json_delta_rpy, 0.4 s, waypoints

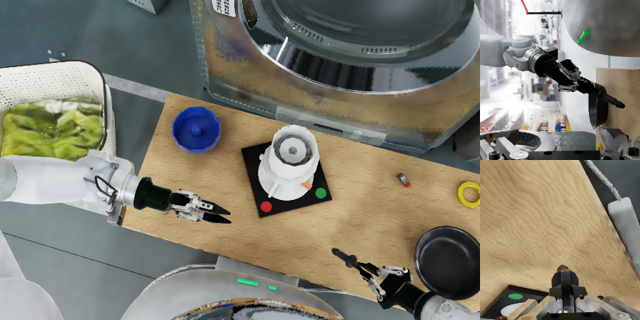R 290 -194 191, 36 65 -67, -88 48 0, 8. L 300 102 286, -1 -100 0, 0 0 -100, 84. Camera 105 22 1264, 31 8 -95, 26 -97 0

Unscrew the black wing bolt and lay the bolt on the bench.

{"right": {"position": {"x": -1.4, "y": -8.1, "z": -29.4}, "rotation": {"roll": 0.2, "pitch": 0.2, "yaw": -0.3}, "grip": 0.00}, "left": {"position": {"x": 0.1, "y": 0.0, "z": 0.1}, "rotation": {"roll": 0.1, "pitch": 0.1, "yaw": 0.0}, "grip": 0.88}}
